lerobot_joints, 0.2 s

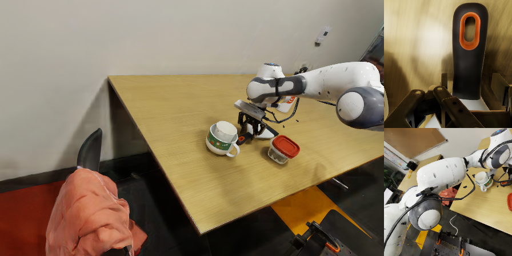R joints -29 69 -1 -58 -5 121 62, 628 -372 19, -15 0 -99, 99 0 -15, 57. Camera 278 624 683, 45 -68 -58, -67 -68 28
{"j1.pos": -29.1, "j2.pos": 68.7, "j3.pos": -0.8, "j4.pos": -58.4, "j5.pos": -4.9, "j6.pos": 120.9, "j7.pos": 62.0, "grip.pos": 65}

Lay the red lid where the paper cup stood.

{"j1.pos": -29.0, "j2.pos": 68.2, "j3.pos": -0.8, "j4.pos": -59.1, "j5.pos": -5.0, "j6.pos": 121.2, "j7.pos": 62.2, "grip.pos": 65}
